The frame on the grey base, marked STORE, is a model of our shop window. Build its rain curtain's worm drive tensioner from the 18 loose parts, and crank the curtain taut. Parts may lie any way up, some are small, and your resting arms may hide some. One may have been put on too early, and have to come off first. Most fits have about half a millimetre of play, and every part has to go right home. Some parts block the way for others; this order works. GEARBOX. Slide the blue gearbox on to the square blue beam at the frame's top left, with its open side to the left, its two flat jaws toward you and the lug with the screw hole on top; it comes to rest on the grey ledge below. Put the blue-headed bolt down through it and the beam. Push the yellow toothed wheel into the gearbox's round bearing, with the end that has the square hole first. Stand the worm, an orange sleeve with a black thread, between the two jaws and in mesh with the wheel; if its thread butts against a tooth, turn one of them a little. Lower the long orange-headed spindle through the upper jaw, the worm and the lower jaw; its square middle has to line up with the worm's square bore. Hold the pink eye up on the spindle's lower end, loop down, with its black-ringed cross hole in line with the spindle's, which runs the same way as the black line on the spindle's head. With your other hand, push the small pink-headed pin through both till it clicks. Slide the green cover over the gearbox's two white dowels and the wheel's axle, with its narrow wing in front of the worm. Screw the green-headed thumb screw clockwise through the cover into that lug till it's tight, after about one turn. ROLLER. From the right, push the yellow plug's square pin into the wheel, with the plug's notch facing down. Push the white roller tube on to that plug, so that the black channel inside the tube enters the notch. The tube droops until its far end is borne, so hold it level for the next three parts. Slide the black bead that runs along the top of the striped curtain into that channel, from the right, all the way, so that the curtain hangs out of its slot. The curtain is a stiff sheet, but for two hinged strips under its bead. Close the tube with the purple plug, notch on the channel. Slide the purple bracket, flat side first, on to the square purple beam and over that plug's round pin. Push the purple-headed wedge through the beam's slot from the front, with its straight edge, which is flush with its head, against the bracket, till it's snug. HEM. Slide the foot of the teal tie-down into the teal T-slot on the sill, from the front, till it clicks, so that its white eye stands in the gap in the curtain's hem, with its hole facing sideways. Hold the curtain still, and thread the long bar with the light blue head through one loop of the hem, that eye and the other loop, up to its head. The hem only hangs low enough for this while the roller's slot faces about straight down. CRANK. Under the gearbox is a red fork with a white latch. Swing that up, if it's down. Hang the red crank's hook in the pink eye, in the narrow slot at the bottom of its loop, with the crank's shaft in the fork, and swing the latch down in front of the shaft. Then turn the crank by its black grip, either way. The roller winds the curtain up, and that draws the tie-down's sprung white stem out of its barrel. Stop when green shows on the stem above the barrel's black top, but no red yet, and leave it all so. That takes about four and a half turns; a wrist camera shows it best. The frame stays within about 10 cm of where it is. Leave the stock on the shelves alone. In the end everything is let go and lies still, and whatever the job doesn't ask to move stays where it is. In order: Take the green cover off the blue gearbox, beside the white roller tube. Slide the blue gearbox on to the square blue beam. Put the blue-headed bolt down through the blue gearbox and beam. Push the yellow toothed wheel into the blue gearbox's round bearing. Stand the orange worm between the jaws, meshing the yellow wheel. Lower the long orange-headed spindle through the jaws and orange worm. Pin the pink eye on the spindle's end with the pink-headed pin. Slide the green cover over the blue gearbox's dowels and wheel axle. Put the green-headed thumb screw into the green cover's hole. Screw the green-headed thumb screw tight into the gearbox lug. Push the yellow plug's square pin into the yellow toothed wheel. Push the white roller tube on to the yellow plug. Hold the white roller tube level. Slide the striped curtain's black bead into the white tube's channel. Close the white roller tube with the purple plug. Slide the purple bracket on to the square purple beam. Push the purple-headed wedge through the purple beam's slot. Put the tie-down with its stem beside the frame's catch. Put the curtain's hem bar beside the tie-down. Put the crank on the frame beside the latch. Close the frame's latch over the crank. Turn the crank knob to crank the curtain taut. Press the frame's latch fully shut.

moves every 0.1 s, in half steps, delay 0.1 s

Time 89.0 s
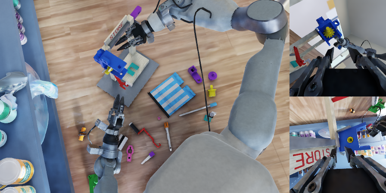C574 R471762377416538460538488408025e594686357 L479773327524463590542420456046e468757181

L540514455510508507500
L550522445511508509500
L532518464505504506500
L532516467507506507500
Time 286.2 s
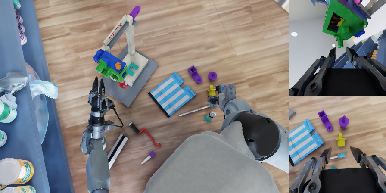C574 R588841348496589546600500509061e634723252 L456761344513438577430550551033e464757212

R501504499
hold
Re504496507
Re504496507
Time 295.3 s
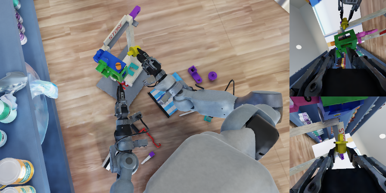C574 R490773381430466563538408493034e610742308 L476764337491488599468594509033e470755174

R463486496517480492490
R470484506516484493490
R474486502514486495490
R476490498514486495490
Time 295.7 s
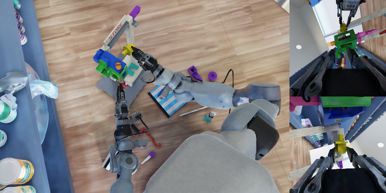C574 R483770380421464550535407488034e608740314 L476764337491488599468594509033e470755174

R480490499514486495490
R484490501513488496490
R487494498513488496490
R486496494513488496490
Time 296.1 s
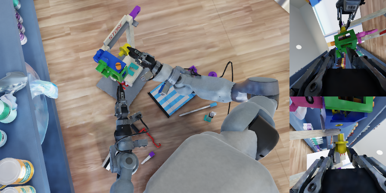C574 R480769379416462539534407483034e606739318 L476764337491488599468594509033e470755174

R487496495514486495490
R490494495513486496490
R496496501509494497490
hold
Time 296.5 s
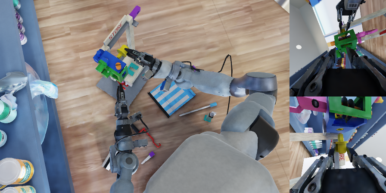C574 R478768378412462529533408479034e605738321 L476764337491488599468594509033e470755174

hold
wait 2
R493498493
R491498484503504500490
R491500481
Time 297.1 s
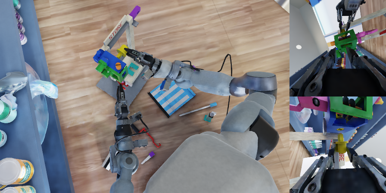C574 R477768377412462530532408476034e605738322 L476764337491488599468594509033e470755174

R492502483
R493502490
R493500490496500496490
R493500490493500490490
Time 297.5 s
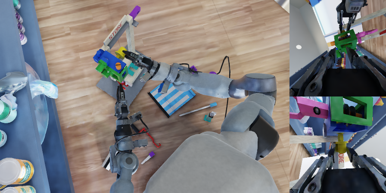C574 R476769374412463531531408477034e604739320 L476764337491488599468594509033e470755174

R497496491501500504490
R497496491512498519490
R496504496500500503490
R496504498486500480490
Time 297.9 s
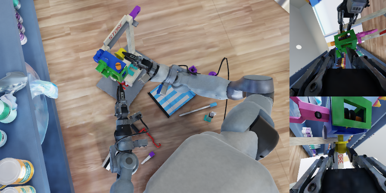C574 R475768373413460530534409476034e603740320 L476764337491488599468594509033e470755174

R499498496497500494490
R499496493512500519490
R496502496505500511490
R496502496496498496490
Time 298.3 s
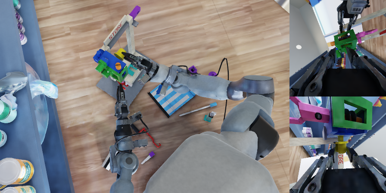C574 R475768373414459530535410475034e603740320 L476764337491488599468594509033e470755174

R500498500496500493490
hold
hold
hold
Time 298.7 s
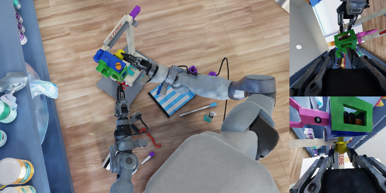C574 R475768372413462530532408477034e604739320 L476764337491488599468594509033e470755174

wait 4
R497500494
R493500490500502500490
R493500490
R491500487
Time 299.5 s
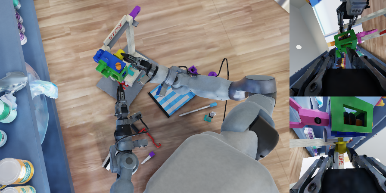C574 R474768372413462531531408476034e604739319 L476764337491488599468594509033e470755174

R491500487
R491500487
R493500490
R496500493
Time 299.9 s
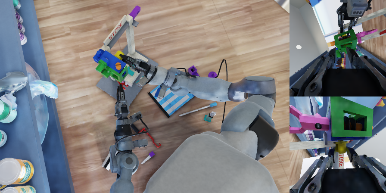C574 R473768370413462531531408476034e604740319 L476764337491488599468594509033e470755174

R497500494
R497500494
R497500497
hold
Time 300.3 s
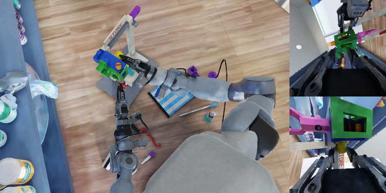C574 R473768370413462531531408476034e604740319 L476764337491488599468594509033e470755174

hold
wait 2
R500500500499502499514
R500500500499502499512
R500498500500500500510
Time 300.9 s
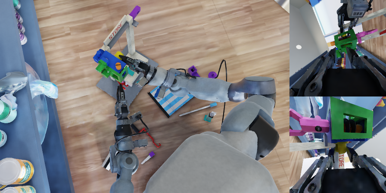C574 R472768369413462532531408477042e604740319 L476764337491488599468594509033e470755174

R503502503
hold
hold
hold
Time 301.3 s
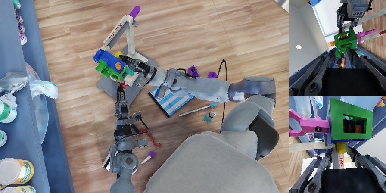C574 R473768370413462532531408476044e605740318 L476764337491488599468594509033e470755174

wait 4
R513506496 L485522487490494493538
R527510491 L470546474481488482538
R524512491 L474540475483490485528
R523512492 L477538472488490487509
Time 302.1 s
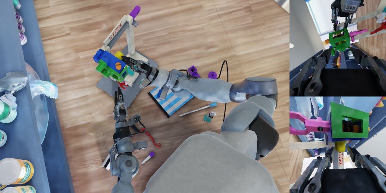C574 R476770368413463532531408476044e606739318 L472771334486498599476597498069e471754171

R526510492 L470548465485488484500
R527514494 L474550464483490485500
R526514492 L476544462485490484500
R526512492 L474546458485490481500
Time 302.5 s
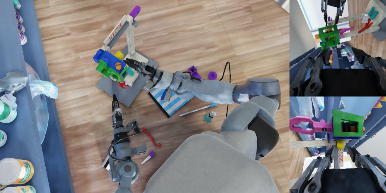C574 R480771367413462531531408476044e608738317 L468780327479510597487598487070e473753165

R527512494 L477550455486490483500
R517508498 L477550453488490484500
R507504502 L480554450486490483500
L479554448485490481500
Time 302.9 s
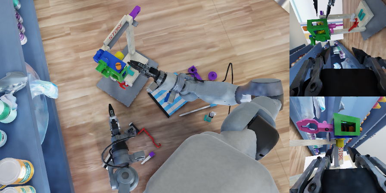C574 R484773366413463532531408476044e610738316 L464790318475523594501597477070e474750159

L482552448486492483500
L482550446489492483500
L483554444488492481500
L485552446488494481500
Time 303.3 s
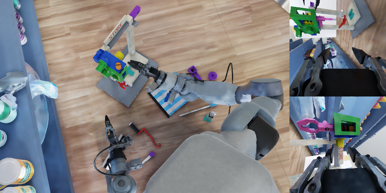C574 R484773366413462532531408476044e610738316 L460801307474534590516594469070e475747153

L486550447491494481500
L488552446491494481500
L490556443491494481500
R500500500 L489556442491494481500
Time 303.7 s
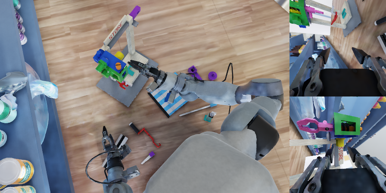C574 R484773366413462532531408476044e610738316 L459811297476543587530589464070e475743148

L489556442491496481500
L490556443489496480500
L492556442491496478500
L496556443491496478500
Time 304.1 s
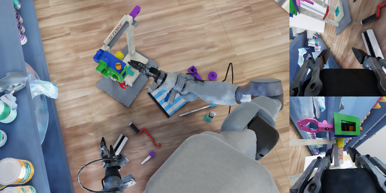C574 R484773366413462532531408476044e610738316 L458821286481551584544581460070e475739143

L495558442492496477500
L499558443494498476500
L497556448494498479500
L501552455494498479500
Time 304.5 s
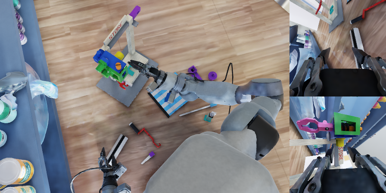C574 R484773366413462532531408476044e610738316 L459831276489557581558570458070e473737141

L507546463494500479500
L504540469494500481500
L499532476496500487500
L500524486498500489500
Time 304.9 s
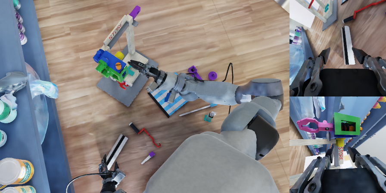C574 R484773366413462532531408476044e610738316 L461838271498560580567561456070e472736141

L505522490498500489500
L502518496498500489500
L503516497499500490500
L503514497500498492500
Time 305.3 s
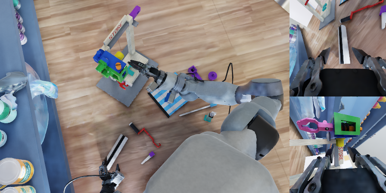C574 R484773366413462532531408476044e610738316 L462842269503561579571554455070e472737141

L506516497499498490500
L507516496497500491500
L501508499
L500504500
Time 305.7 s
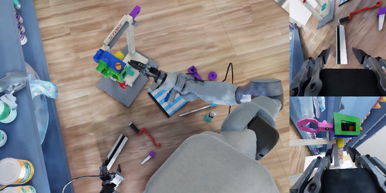C574 R484773366413462532531408476044e610738316 L463844268506562579574550455070e472737142

hold
hold
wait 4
L488502478490492507488
L473504457480484514488
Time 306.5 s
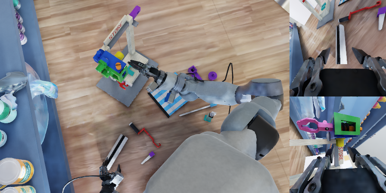C574 R484773366413462532531408476044e610738316 L462845267503564577574550456067e472737142

L476502460474482516491
L478504474475482518500
L489508502488490508500
L499516517
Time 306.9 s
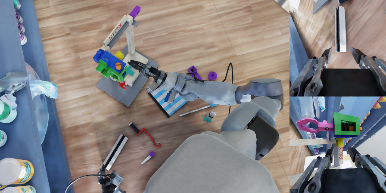C574 R484773366413462532531408476044e610738316 L458847261488575565574551456059e475736140

L494522520
L494520517
L497516514
L498510507
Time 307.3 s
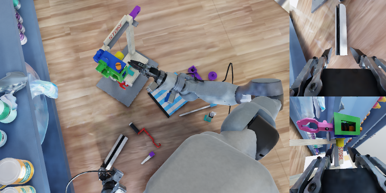C574 R484773366413462532531408476044e610738316 L457851265488575565574550456059e476740143

L498508504
L497510506
L497512511
L497512511
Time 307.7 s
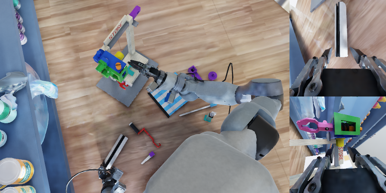C574 R484773366413462532531408476044e610738316 L456852266488575565574550456059e476741145

L498510507
L499506501
hold
hold
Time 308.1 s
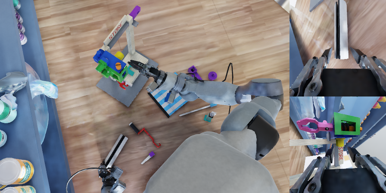C574 R484773366413462532531408476044e610738316 L456854267488575565574550456059e476742147

hold
L500498500500500503460
L500498500501500501460
L501498501500500500460
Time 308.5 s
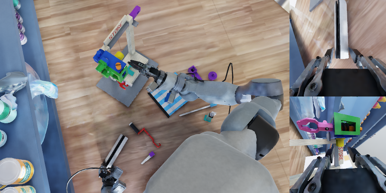C574 R484773366413462532531408476044e610738316 L456854267488574566574551456042e476742147

L501500499500500500460
L500500500500500500460
L500500500500500500460
hold
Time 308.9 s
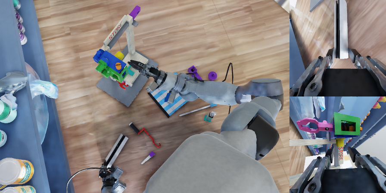C574 R484773366413462532531408476044e610738316 L456854267488575565574551456042e476742146

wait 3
R499500499500500500513 L500484500
R499500499500500500513 L500470500
R500500500500500500510 L497460503
L496458501
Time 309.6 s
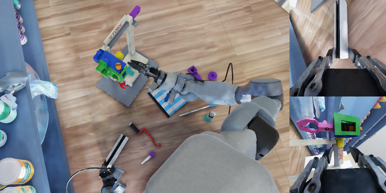C574 R484773366413462532531408476056e610738316 L456849267488575565574550456042e476740144

L496452504510494490490
L496446507519486479490
L486440508522484477490
L483434511522484477490
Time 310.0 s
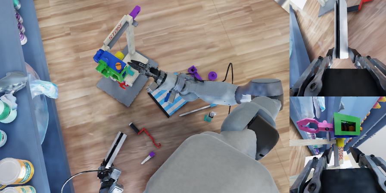C574 R484773366413462532531408476057e610738316 L457839268492569572583544466042e476737140

R508496471503492500500 L481434512519486479490
R519492441507482502500 L484438512516488482490
R523494429507480502500 L487444512513490485490
R518498428509482497500 L485442514513490485490
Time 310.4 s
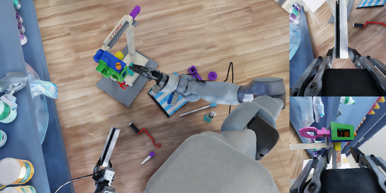C574 R487771357411460522534409475057e612736317 L454827271494561579591535479042e477733137

R512498425510482496500 L485436514515488483490
R512496428510484499500e517490492 L483436514516490485490e517490489
R508498427510486499500e517494489 L484436515516490485490e519492491
R504500428510488496500 L481436515515488483490
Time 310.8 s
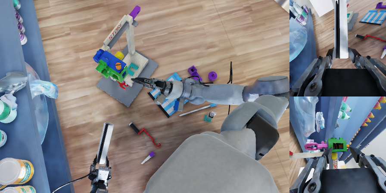C574 R488771343408461509536411472057e616733317 L452816274495553584596525490042e479731134

R501500428511488495500 L484434515515490486490
R497502426512488492500 L484434515515490486490
R494502423512488492500 L485434514515488483490
R492500425511488495500 L485436514515490483490
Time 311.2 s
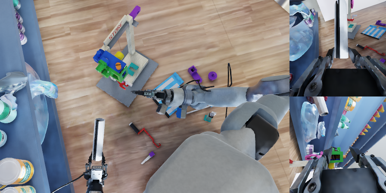C574 R488771328406465497534412467057e618730317 L449803277494545589599514500042e481730133

R488502426510488493500 L485438514516490485490
R484504427513490491500 L483438511516488485490
R482502429513490493500 L487440509515488483490
R478500430513490493500 L487442507515490483490
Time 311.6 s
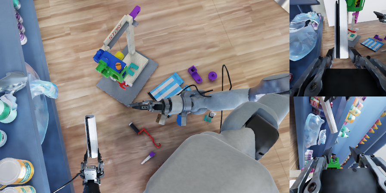C574 R485772314405471487532414461057e619729318 L447791279492537593600501508042e484729132

R472500430513490491500 L487442507515490483490
R471494434513490493500 L486446505516490485490e534504501
R465492437513490496500e494508497 L491450503516490485490e540504501
R461494438514490495500 L489454497515488483490
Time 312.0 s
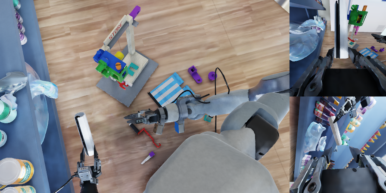C574 R479773301405479478530416454057e619729319 L445781280489528595598488515042e489729131

R459492442514490495500 L490456498513488485490
R452486449514488498500 L492460494515488483490
R445482450516486499500 L495464491516488482490
R443480457516488499500 L495472489515490483490
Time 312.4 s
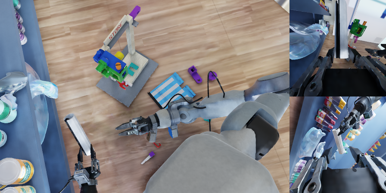C574 R470772290407485468531420448057e615731320 L443773279484520597594474521042e495728131

R439474470514488500500 L499478484513490485490
R436470478514486503500 L499482479513488485490
R438468490514488506500 L501486480513490485490
R462480495508494503500 L499492487509494492490
